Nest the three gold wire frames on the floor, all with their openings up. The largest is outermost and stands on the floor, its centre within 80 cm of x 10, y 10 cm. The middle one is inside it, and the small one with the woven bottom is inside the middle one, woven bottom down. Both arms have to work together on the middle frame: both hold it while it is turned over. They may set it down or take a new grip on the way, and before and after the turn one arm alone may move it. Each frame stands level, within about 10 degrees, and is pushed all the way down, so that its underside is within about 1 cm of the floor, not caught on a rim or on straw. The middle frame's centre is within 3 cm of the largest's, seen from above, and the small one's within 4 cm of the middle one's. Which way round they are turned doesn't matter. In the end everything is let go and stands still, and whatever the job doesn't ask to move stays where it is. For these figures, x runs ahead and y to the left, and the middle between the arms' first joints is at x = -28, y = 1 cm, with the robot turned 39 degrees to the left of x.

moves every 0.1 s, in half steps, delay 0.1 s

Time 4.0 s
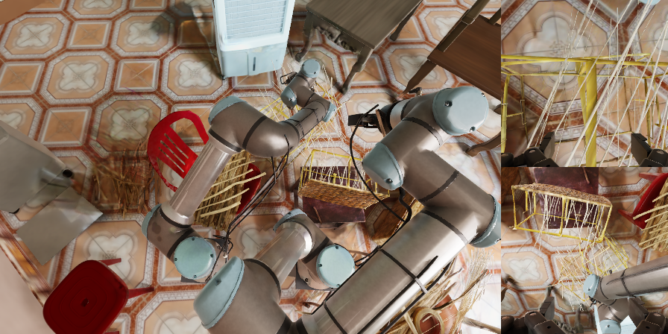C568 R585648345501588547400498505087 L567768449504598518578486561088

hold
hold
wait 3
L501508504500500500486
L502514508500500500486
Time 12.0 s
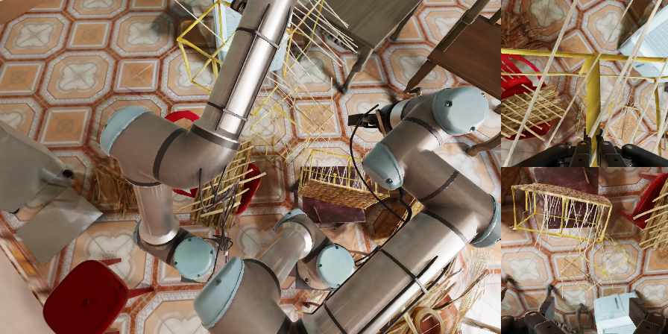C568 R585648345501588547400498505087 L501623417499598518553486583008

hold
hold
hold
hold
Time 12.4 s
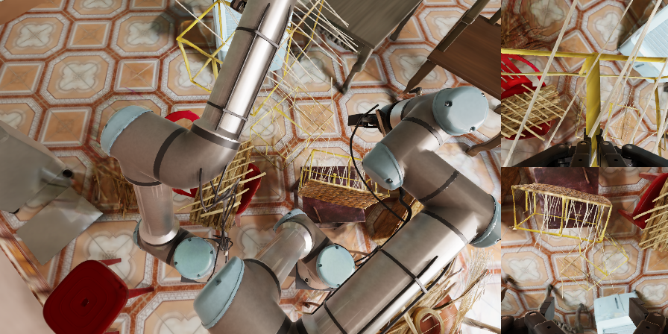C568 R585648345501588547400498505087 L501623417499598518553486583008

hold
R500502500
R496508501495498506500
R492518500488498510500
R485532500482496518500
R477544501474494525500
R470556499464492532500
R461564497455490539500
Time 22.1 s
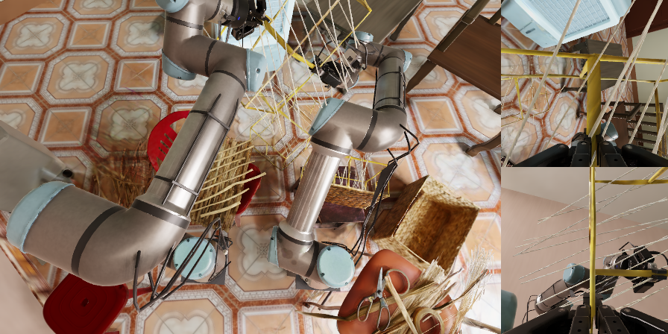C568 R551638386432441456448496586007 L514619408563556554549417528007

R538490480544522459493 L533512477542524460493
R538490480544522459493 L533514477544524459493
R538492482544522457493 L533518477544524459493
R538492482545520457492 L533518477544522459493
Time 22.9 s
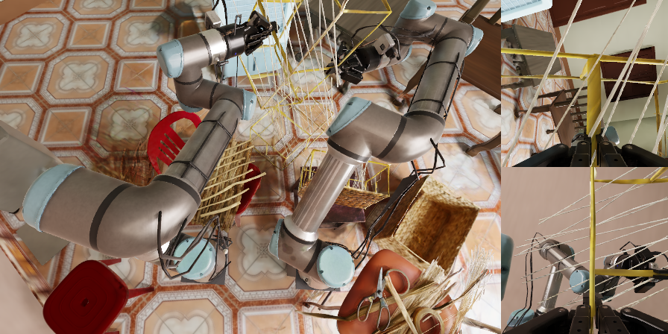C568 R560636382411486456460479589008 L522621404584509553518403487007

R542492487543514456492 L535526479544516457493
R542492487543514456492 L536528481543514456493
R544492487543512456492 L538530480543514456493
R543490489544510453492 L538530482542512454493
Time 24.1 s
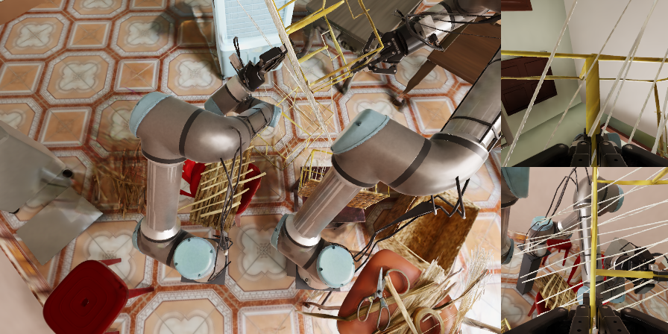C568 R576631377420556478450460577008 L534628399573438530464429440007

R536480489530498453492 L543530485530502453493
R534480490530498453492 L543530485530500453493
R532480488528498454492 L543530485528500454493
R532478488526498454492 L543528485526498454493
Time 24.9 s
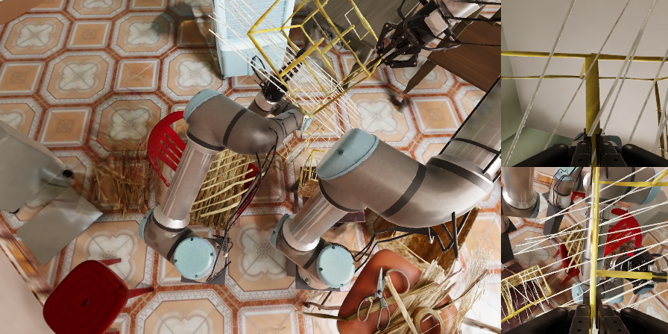C568 R584625374450586494433466566008 L543634396542410512443464426007

R521476487517494453492 L543526485519494452493
R519474488517494453492 L543526485517494453493
R517474487515494454492 L543526483515494454493
R515474487513492454492 L543524483513494454493
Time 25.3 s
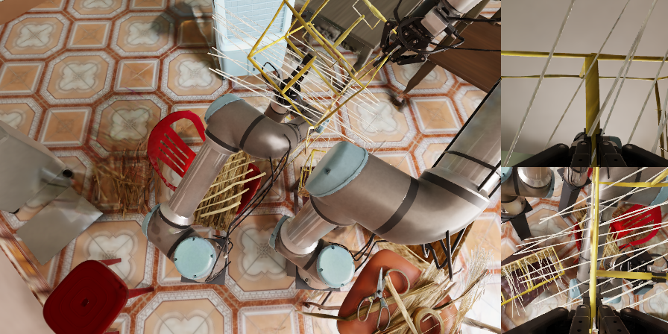C568 R587621372468595500426475562007 L548636394523403505440482422007

R510482491510494464492 L534520488510496465493
R508482491508494466492 L534518488508496466493
R506484492507494469493 L532516488507496469493
R506486494506496471493 L528514489506496471493
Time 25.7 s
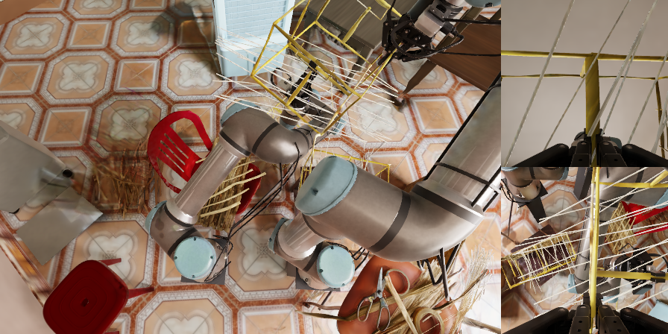C568 R588618370484599504421484559007 L552638392507400501439495421007

R504486493504496472493 L528514489506496471514
R504488493504496472493 L528514489504496472500
R503488495503496474493 L526514490504496474500
R503490495501496477493 L522512491503496476529
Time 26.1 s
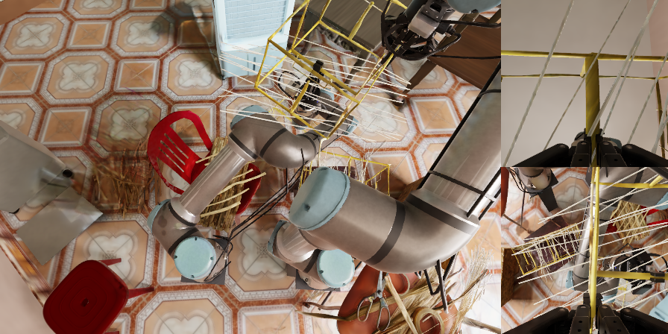C568 R588615369496600506418493557007 L555639391494400498441505420015

R503490497502496479493 L519512492502496479521
R502470499502498485493 L513486496502498485516
R502450499501498489493 L510460497501498491516
R502454501 L506460500
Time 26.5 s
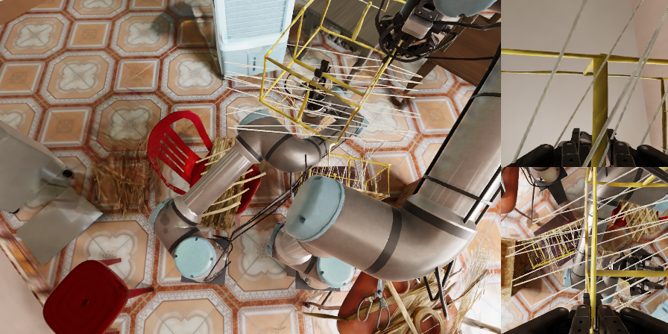C568 R588612368504600507417499556007 L557639390486401497442511419036

R503466503 L504468501
R503484503 L502478499
R503494503 L500486500
R503502503 L500492500
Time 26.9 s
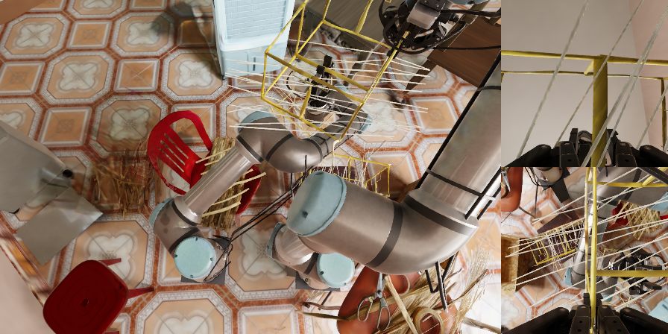C568 R588608368505600508417500556007 L557635390485401497443511419037

R503504503 L500496500
R501504504
R501504504
R501504502
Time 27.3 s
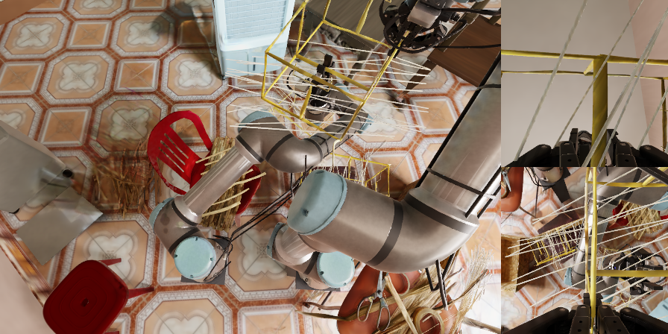C568 R588608368505600507417500556007 L557635390485401497443511419037

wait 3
R500494500
R498488499
R498476499
R495466497 L498500501
R497458497501500504493 L497500503499500502500
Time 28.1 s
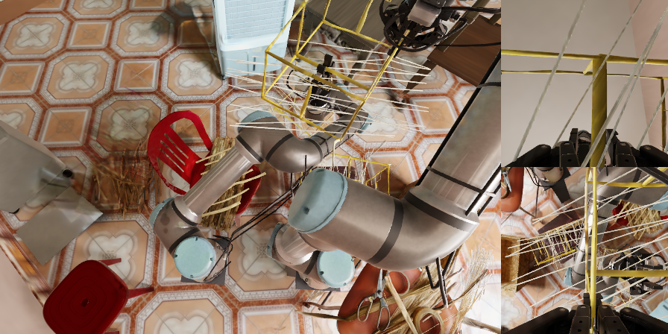C568 R588607369505600507417500556007 L557635390485401497443511419037

R498454494504498505493 L495500506497500505500
R501456491512494517493 L492498509489502518500
R505460490519488530493 L490494514483502532500
R510464486527484540493 L484492517476502545500
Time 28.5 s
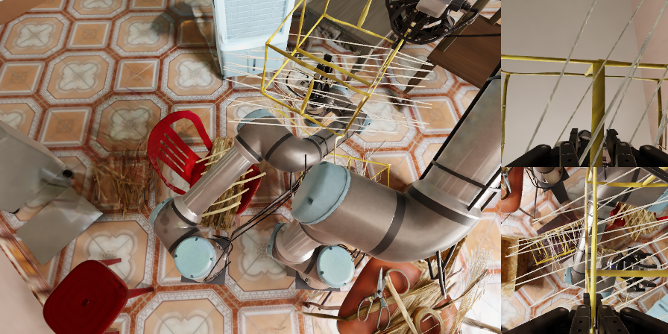C568 R588602368501600509417495555007 L557635390489401499442507419037

R514468483533482546493 L483490520473502550500
R510472486528486537493 L484492517477502542500
R512476486529486539493 L485490519476502545500
R514474485529484541493 L483488520475502547500
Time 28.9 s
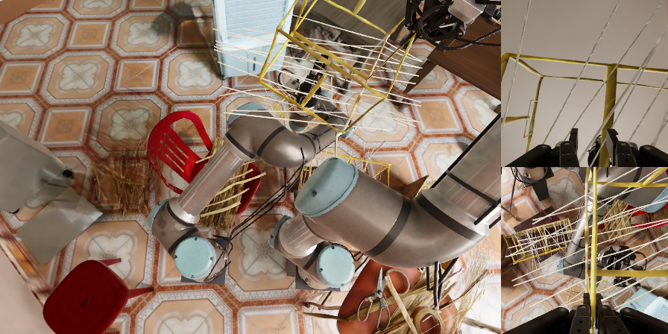C568 R590599366482596520416475547007 L555634393509401509442488419037

R516472485533482546493 L484484522472502552500
R516468485536482550493 L483480520471502555500
R513462488537482552493 L485474519469502557500
R510458491537482553493 L488472516469504557500
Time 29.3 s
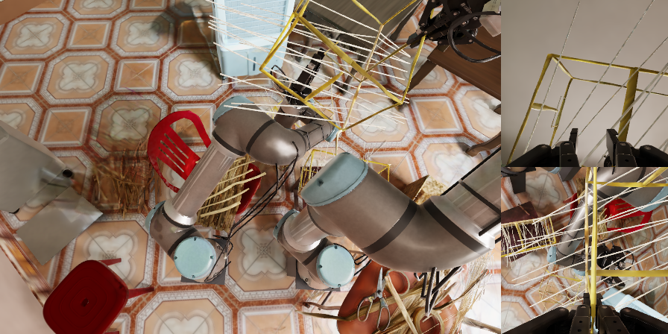C568 R592596364462588530420453536007 L553631395530407520447466422037

R506458494535482548493 L493472511473504554500
R505460496532484545493 L496474507473504550500
R504466499525488534493 L497480505480502537500
R502474499518492526493 L499484502483502528500
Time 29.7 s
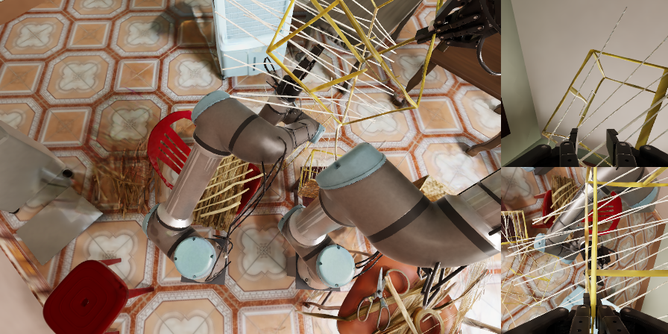C568 R592591364444574538429434523007 L553628396550418529455447428037

R502482501513496515493 L498490501491500517500
R501488502507498510493 L500494500495500510500
R501492502504500505493 L500498500497500505500
R500496500
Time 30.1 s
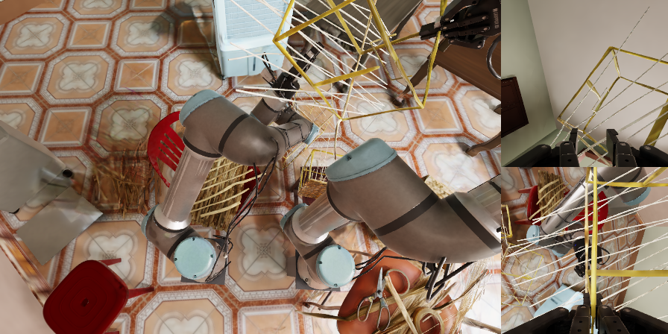C568 R592590364438568540433428518007 L553626396555423532459441430037

hold
hold
hold
hold
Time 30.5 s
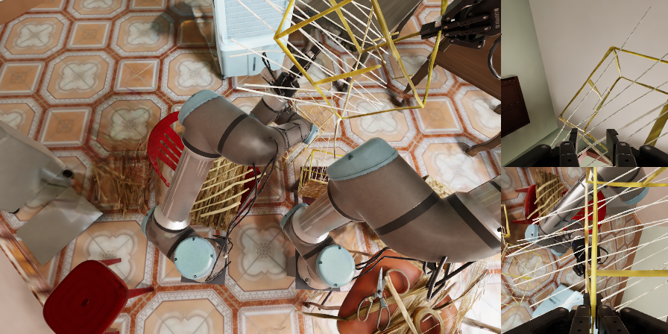C568 R593589364438567540434428518007 L553626397556423533459441431037

hold
R503502503
R517512509
R537528520497500497493
R564550533493502496493
R594576547488502495493
R619602560486504494493
R644628573481506491493
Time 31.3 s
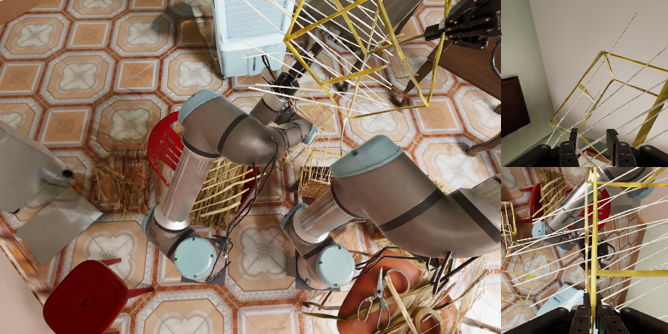C568 R601595368439569539432429521007 L553626397556423533459441431037

R664654584478506490493
R681682593476508489493
R642648574481506491493
R652668579480508489493
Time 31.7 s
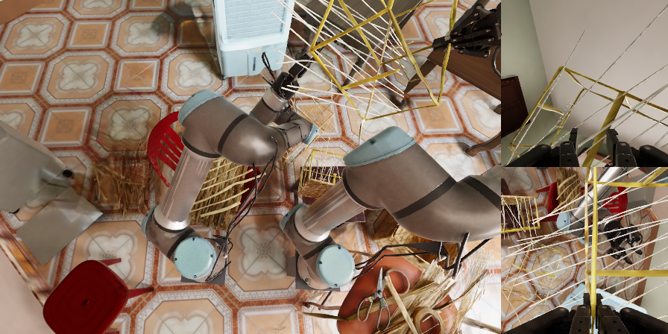C568 R621613378443575534430434529007 L553626397555423533459441431037

R661692583479510487493
R629658567483508491493
R644692575479512487493
R656724580479514486493
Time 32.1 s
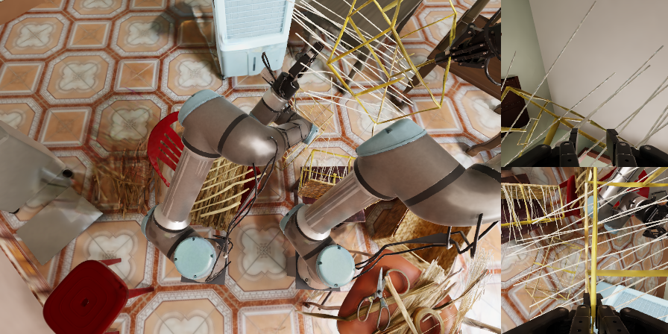C568 R638633387448580530429440536007 L553626397555423533459441431037

R624686565482512489493
R639722571481514485493
R645752573478516484493
R616708559481512487493
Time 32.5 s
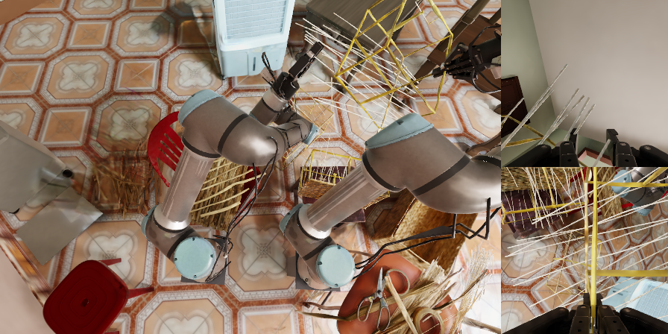C568 R655658395455585527428447545007 L553626397555423533459441431037

R623742561481516485493
R589682544486512488493
R598722548483514486493
R604762548480518483493
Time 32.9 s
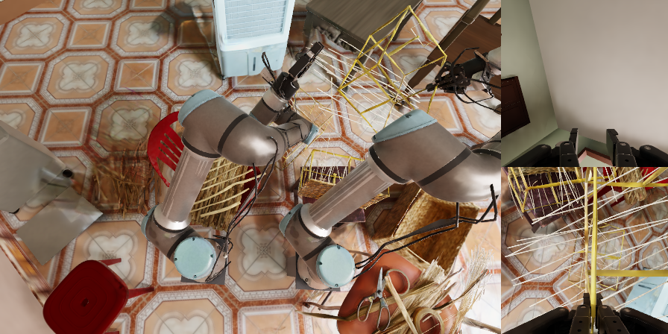C568 R669683402461589523428455553007 L553626397555423533459441431037

R583718540483514486493
R587754538482518482493
R585778533482520481493
R566726524485518484493
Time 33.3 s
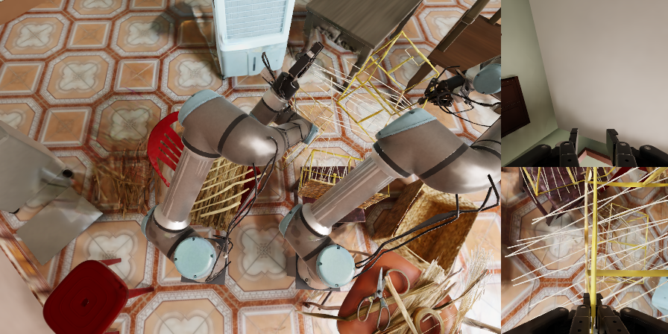C568 R680712407469593519429464561007 L553626397555423533459441431037

R565752520484520482493
R557768514485522479493
R543716510488518483493
R539736503488520481493
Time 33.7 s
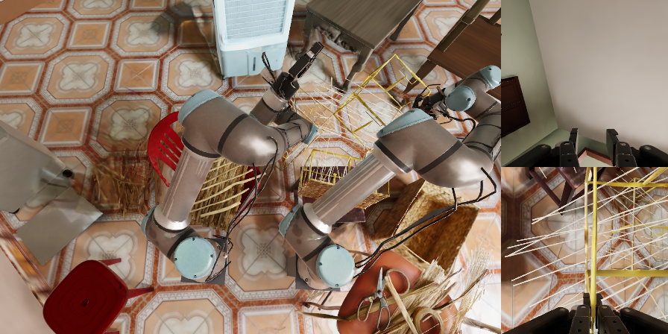C568 R688743410478596515432474569007 L553626397555423533459441431037

R530746497488522481493
R526766488487524479493
R517712488488520483493
R509712481490520482493
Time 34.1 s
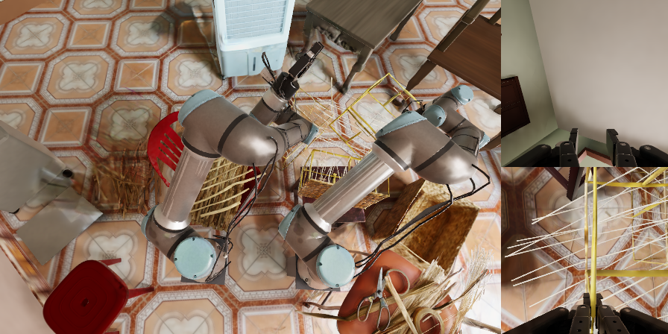C568 R692771410487598512437482575007 L553626397555423533459441431037

R501706477490520482493
R497708470492522481493
R491704465492522481493
R486690462492522481493
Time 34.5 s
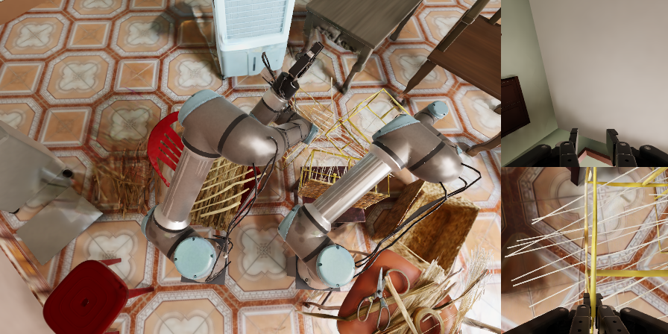C568 R693795407495599509442490581007 L553626397555423533459441431037

R485666463493520483493
R483640465495516485493
R482610470497512489493
R487580477498508492493
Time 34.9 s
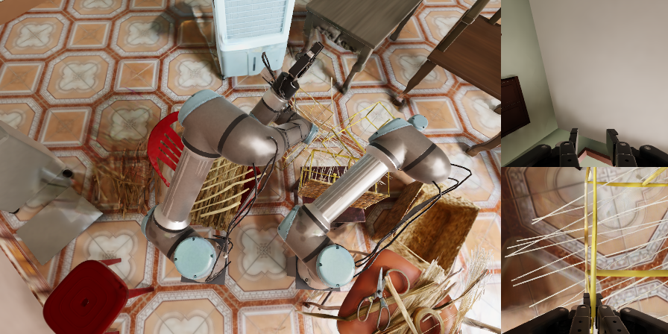C568 R691814403503600507449495586007 L553626397555423533459441431037

R489552485498506494493
R493532490
R494518494
R495510497
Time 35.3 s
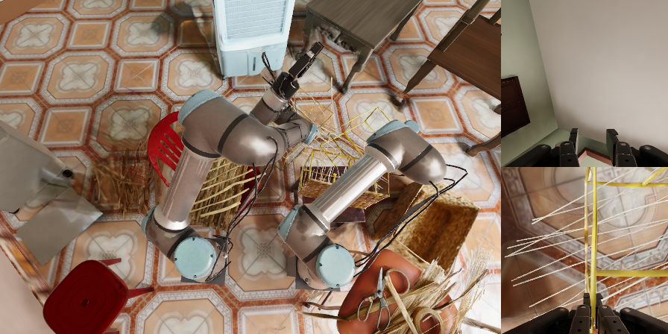C568 R691820401505600506450497587007 L553626397555423533459441431037

R495506497
R496504499
hold
hold
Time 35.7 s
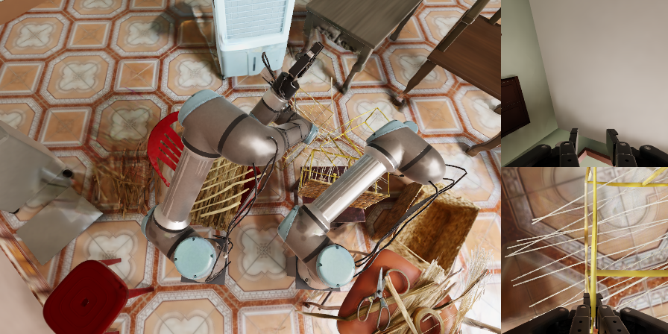C568 R690820401505600506451497587007 L553626397555423533459441431037

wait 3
L501502504
L508506512497500503500
L517514528492498507500
L531524547486498510500
L544538568480498517500
L556552589475496520500
